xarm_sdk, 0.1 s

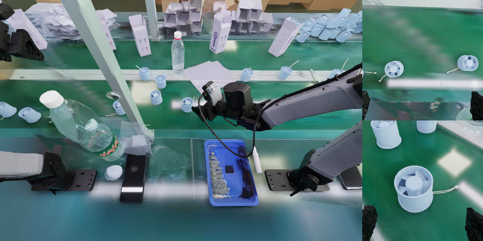R 294 -80 74, 60 63 -49, 73 -69 -1, 81. L 276 441 306, 44 -2 -90, 0 -100 2, 94. Camera -84 3 556, 52 0 -85, 0 -100 0
right.set_servo_cartesian([294.2, -80.5, 74.3, -179.2, -60.4, 45.9])
right.set_gripper_position(731)
left.set_servo_cartesian([276.4, 440.7, 305.9, 178.7, -26.2, 0.6])
left.set_gripper_position(850)

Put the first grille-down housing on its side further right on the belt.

right.set_servo_cartesian([293.3, -75.2, 80.6, -179.7, -62.8, 47.7])
right.set_gripper_position(721)
